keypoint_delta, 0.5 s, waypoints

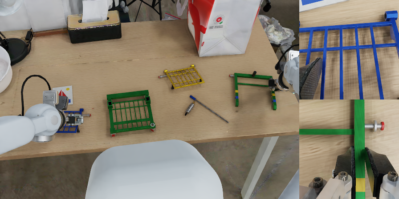R 486 1024 864, 6 87 48, 99 0 -12, 10. L -296 1018 716, 1 81 59, 100 0 -1, 80. Camera 1037, 0 78 62, 100 0 0

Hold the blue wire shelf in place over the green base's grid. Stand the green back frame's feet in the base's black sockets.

R478473490507492513487492515 L511475494464494507545494509
